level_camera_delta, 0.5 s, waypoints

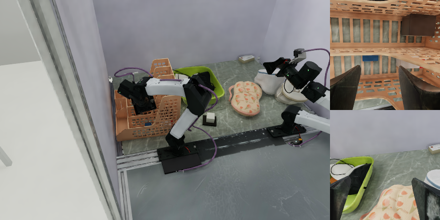R 549 623 1033, -33 -19 92, 90 22 37, 89. L -96 794 867, 5 76 65, 96 -23 19, 55. Camera 923, 0 67 74, 100 1 0

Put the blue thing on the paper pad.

R500500500500500500501 L493533497500502500499
